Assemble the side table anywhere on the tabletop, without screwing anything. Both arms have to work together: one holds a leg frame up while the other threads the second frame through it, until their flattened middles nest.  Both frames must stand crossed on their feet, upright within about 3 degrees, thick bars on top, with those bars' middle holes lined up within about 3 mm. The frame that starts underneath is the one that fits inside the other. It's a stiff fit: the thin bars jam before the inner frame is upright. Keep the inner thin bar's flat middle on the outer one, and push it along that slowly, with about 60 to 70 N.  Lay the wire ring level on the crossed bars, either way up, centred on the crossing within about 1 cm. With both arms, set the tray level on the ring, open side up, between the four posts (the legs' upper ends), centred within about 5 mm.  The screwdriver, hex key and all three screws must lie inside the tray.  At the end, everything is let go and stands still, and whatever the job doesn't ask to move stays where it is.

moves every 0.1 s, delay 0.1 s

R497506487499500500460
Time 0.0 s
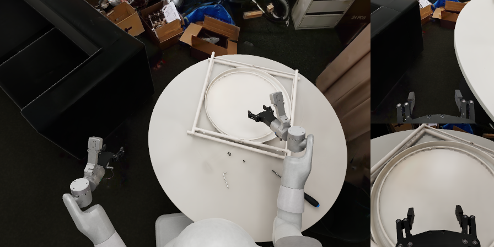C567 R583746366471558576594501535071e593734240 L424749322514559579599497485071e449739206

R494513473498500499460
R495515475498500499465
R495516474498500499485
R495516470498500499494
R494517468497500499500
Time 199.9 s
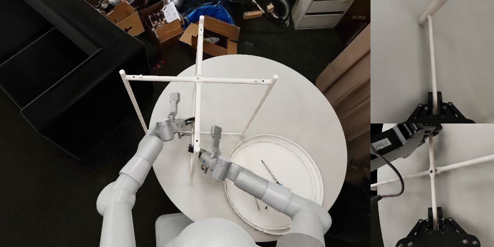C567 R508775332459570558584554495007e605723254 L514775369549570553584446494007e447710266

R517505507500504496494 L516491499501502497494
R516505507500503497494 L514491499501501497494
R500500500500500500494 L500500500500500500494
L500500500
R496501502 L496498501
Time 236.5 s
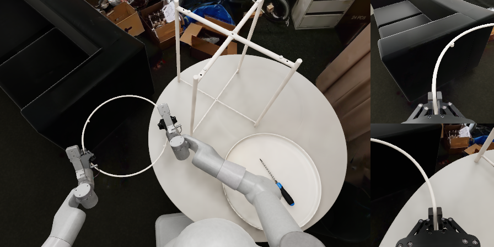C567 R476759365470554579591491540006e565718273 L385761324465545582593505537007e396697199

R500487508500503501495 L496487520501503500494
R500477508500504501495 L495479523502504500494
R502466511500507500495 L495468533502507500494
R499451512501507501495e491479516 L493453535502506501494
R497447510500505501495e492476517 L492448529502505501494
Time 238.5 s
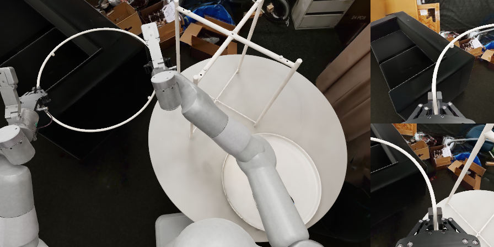C567 R476665376479555581595492530006e551669290 L382665346473543586596507526007e393682226

R526439509 L526444509e503464525
R528444508 L528447510
R531448509 L530450511501502501494
R536453510500502501495e518460492 L536455514e512464524
R539456510e520460490 L538458515
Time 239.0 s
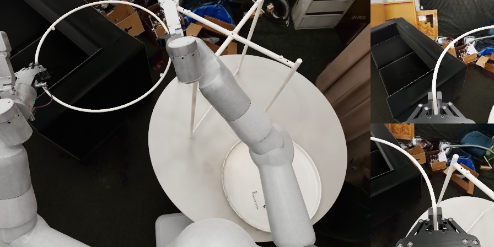C567 R490641380480555581595492529006e557650289 L395641351474542587596506526007e397668241

R546456511502503501495 L544461517501503500494
R547461511501503501495 L546466518501504500494
R542471510 L541475516501503500494e517471515
R537477509e516478491 L536481514e513472508
R532481508500502502495e515479490 L532483513500502501494
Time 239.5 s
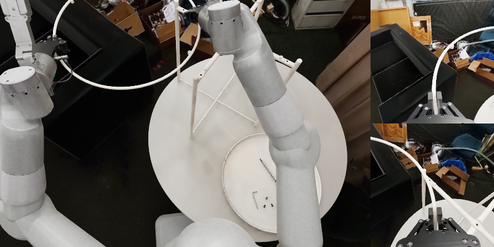C567 R510624386482555582596491526006e564636285 L415625360476541588597506523007e406654253

R523485504 L522489508
R523488504 L522493508
R528490506 L528494511500501500494e511481503
R537487508500502501495 L536491513e514476503
R522488504 L521492507
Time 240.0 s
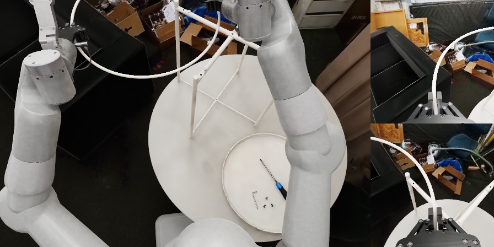C567 R524620390484555582597492525006e571629282 L428620365478541589597506522007e413646257

R523490504 L523495507501502500494
R529494506 L529498510
R538493508501502501495 L538498513e518482505
R524494504 L524499508e510481498
R522497504 L521499506500501501494
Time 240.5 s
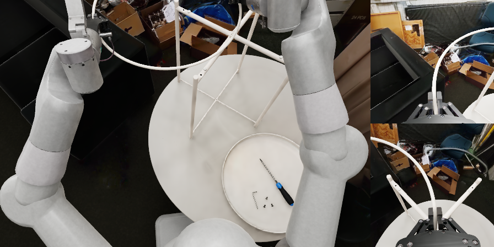C567 R538618393486554583597491522006e576625279 L441618371479540589598505520007e420639260

R528500506e513495495 L528502509
R537501507e514495494 L537504511501502501494
R524498504 L524503507
R522501504 L523507506e511493503
R528505506500501501495 L528510508e515493505
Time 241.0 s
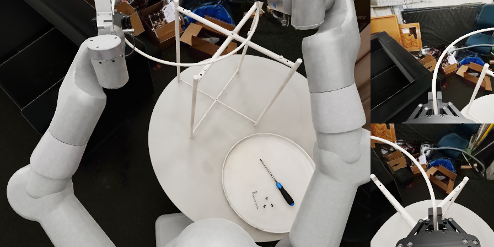C567 R550619396486554583597491522006e582625278 L454619375480538590598506519007e426636263

R535508507 L535510509
R521505505 L522506505
R521508505 L522510505
R525511506 L526514507500500500494
R533516507 L534518508500501501494
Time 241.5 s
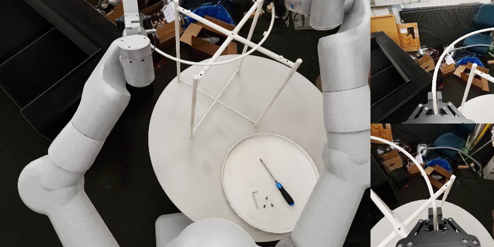C567 R564623399487554583597491521006e588626278 L467623378480538590598506519007e433635266

R520510504 L520511505
R519512504500500502495e512500495 L519513504
R523515506e515501495 L524517505501499500494e513500505
R532518505 L532522506e518500506
R519510503 L519513503
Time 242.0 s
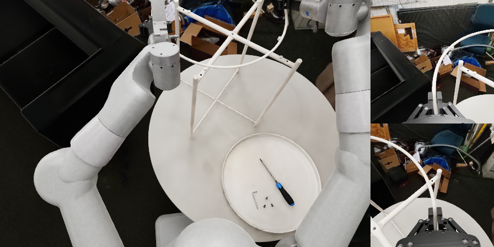C567 R576631403487555583597492521006e595628277 L480630381480536591598506519007e440636270

R515513503500499502495 L515514502
R515515504 L515517503500500501494
R517517503 L518519503
R514513502 L514516502
R511510502 L511513502
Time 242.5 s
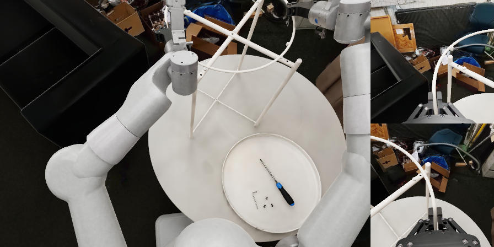C567 R585638404486555583597493522006e601631276 L488637383480536591598507519007e445637272

R506506501 L507508501e506496500
R503505501 L504508501e504495499
R502504501e502497497 L502505501
R502505501e502497497 L503506500
R504502500 L504506500
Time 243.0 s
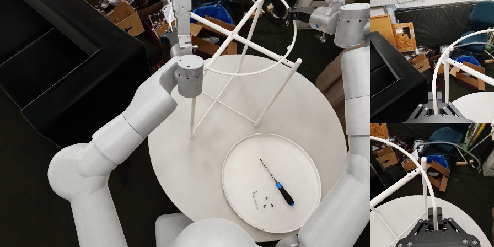C567 R587643405485555582597493522006e604633275 L491641383480536591598507519007e447637272

R502502500 L503507500
R502502500 L503507501
R502503500 L502507501
R501502500 L502505500
L501503500
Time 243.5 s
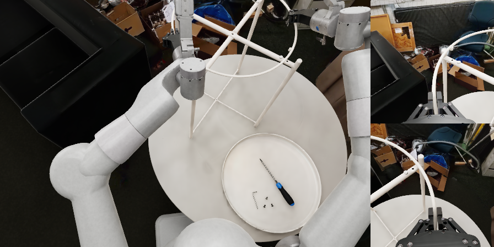C567 R589645405486555582597493522006e605633275 L492644383480536591598507519007e447638273

R499498501
R499498501
R499498500
R499498500
R499498500
R499498500
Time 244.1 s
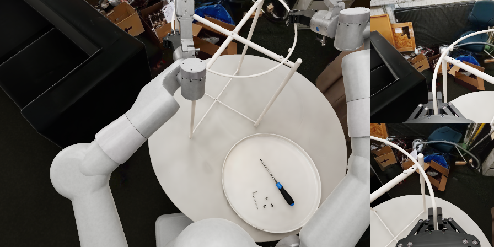C567 R589645405485555583597493522006e606633275 L492644383480536591598507519007e447639273

R499498500
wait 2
R501503500 L501507500498499500494
R502508499 L502512499497499499494
R502514499 L503515499496500499494
R501516499 L501514500496501499494
R501516500 L501513500496501499494
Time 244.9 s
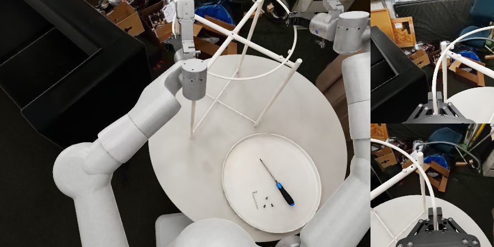C567 R589648405485554583597494522006e608634274 L493649383479540589598508519007e448640274

R501514500 L501511500497500498494
R501512500 L501508500498500498494
R501509500 L501504500
R500508500 L500503500498500499494
R500508500 L500503500
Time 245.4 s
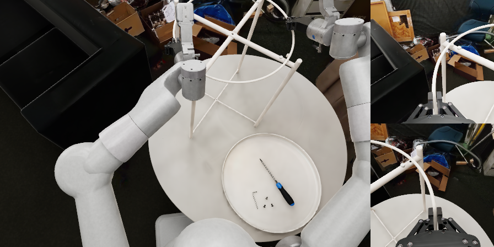C567 R590652405485554583597494522006e610636273 L493654383480544587598507519007e448641274

R500509500 L501503500498500499494
R501509500 L501504500
R501509500 L501504500
R501508499 L501504500
R501507499499500499514 L501503500499500500514
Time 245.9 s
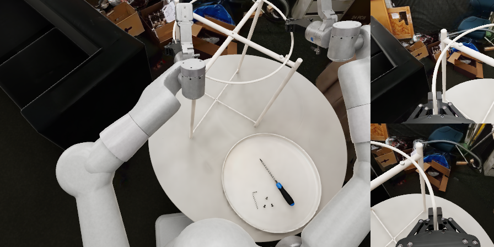C567 R590654405485553583597494522006e611637273 L493655383480546586598507519007e448641275

R500507499499500499513 L501503500499500500512
R501507499499500499510 L500503500499500500510
R504505500 L497500500
R505505500 L497500500
R504504500 L497500500
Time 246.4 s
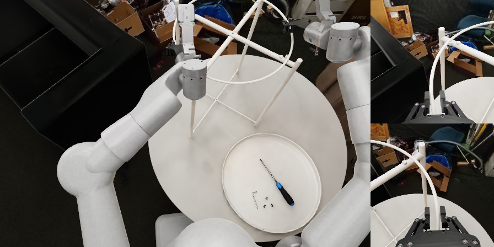C567 R589655405484553583597494523017e611637273 L494656383481547586598507518018e449642275

R503503500
R503502500
R502501500
hold
hold
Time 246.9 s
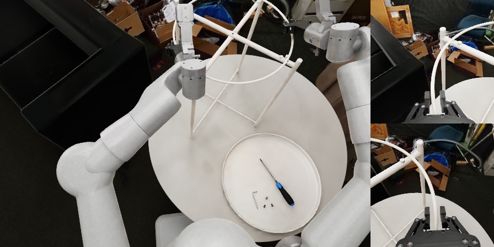C567 R589656405485554583597494522017e611637273 L493656383480547586598507519018e448641275

hold
R500485497 L501484497
R501470495 L501468494
R509467497502501500500 L491467493502501499500
R519477498503502500500 L480478492502502498500
R530490499503503501500 L470492491501503498500
R536495500504504502500 L469498489501504499500
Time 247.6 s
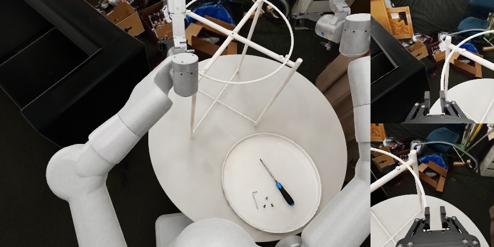C567 R595647404487553584598493520017e611634272 L488647380482547586598506517018e443638272

R536498500504504501500 L468501489500503499500
R531507498504504501500 L472510486500503498500
R527513496504505501500 L476518484501504498500
R525518494504505502500 L477522483501504498500
R520523493504504502500 L482525482500504498500
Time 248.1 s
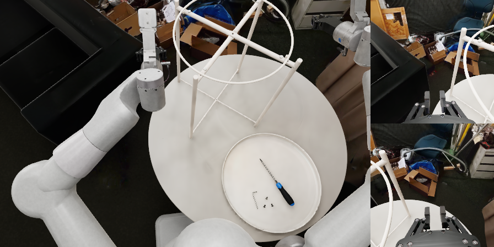C567 R612650403493546588599493511017e619638267 L473651373489546588599503511018e424642264

R518529491504504502500 L487527482500504498500
R516531491504504502500 L489529482500504499500
R510521494503503501500 L492521488
R506522493502503501500 L495522488500502499500
R506528492503503501500 L498526484501503498500
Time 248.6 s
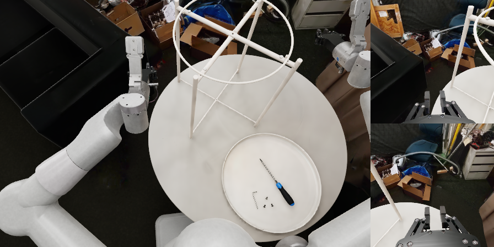C567 R621662400500540592600494503017e629647260 L467663364495546589600500505018e411650257

R509535490503504502500e515523486 L496533482500503499500
R506525492502503501500e510518491 L498523488
R504526492502502501500 L500523488500502499500
R504529492503503501500 L501527484500503498500
R506536490503504501500 L500534481499504499500
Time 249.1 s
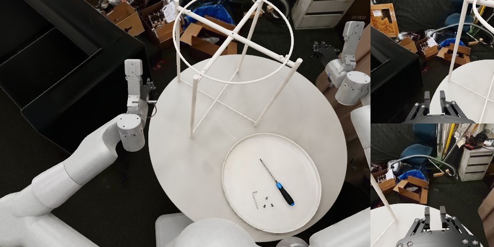C567 R624674396505534594600496496017e634654255 L467676357500545589600498501018e404656251

R503526493 L501522488
R502527492501502501500 L503523488500502499500
R502529491503503501500 L505527485501503498500
R503536489502504501500 L505533482499503499500
R502526492 L504523487
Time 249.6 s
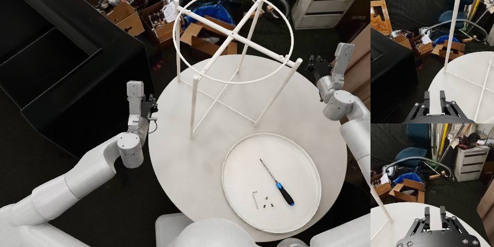C567 R627689392510529595599498490017e637659251 L468689350505544590600496496018e400662245

R500520494501501500500 L505518490500502499500
R500516495502502500500 L505516491
R499518495 L505517491499502499500
R499514496501501501500 L504513493
R500511497 L503511494
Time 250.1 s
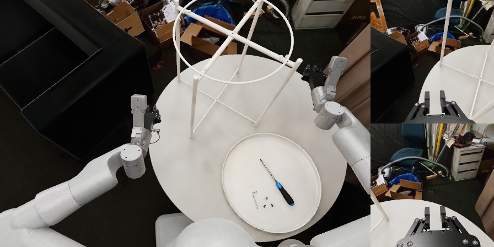C567 R627698390513527595599499487017e637662250 L470698345508544589600495494018e398665243

R499510497 L503509495500501500500e499508498
R499507498 L502507496e498508497
R499505498501501500500 L502505497
R499505499 L502504498501501500500
R498506499 L502504498
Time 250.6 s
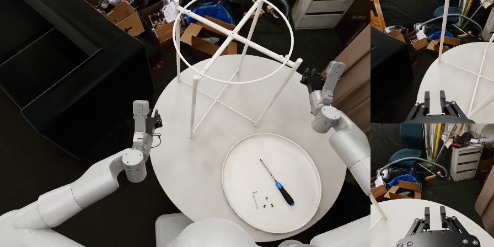C567 R628702388515526595599499485017e638663250 L471702343509544589600494492018e398668242

R498505499 L501506497
R498503499 L501504498
R498501500 L501502499
hold
Re501505499
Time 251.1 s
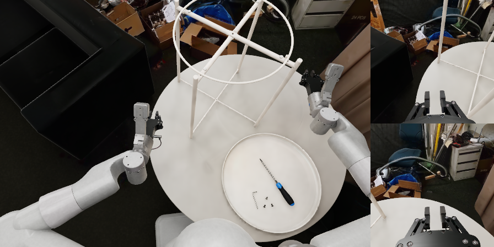C567 R628704388515526595599499485017e638663250 L472704342510544589600494492018e397669242

Re501505499
R500502499
hold
R499497500
hold
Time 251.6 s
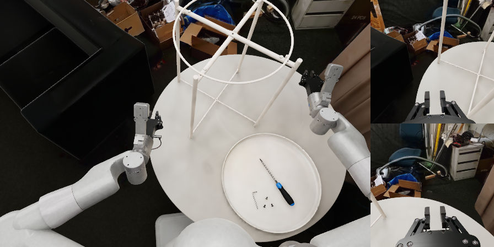C567 R628704388515526595599499485017e638664250 L472704342510544589600494492018e397669242

hold
hold
hold
Re502514497
Re502527495
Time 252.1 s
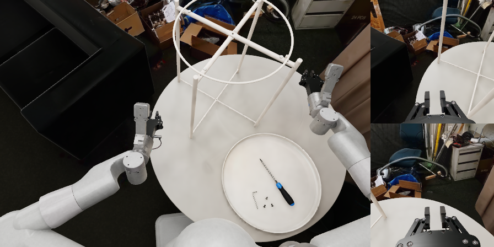C567 R627702388514525596599499485017e638665250 L472704342510544589600494492018e397669242

R502510498e501532494
R504518496e500535494
R506519495497501498500e498540493
R509519494496501497500e496547492
R512520493496502497500e492553491
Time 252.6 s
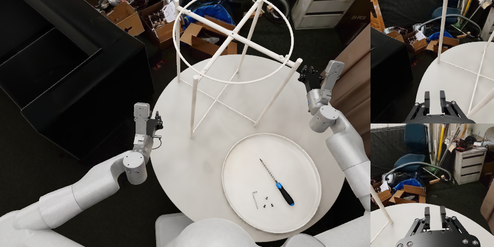C567 R624699390512522597599503487017e638677249 L472704342510544589600494492018e397669242

R515520492496503497500e489558490
R519521490495503497500e485562490
R523522489495504498500e481563490
R527524487495505498500e478562491
R530525486495506498500e475559491
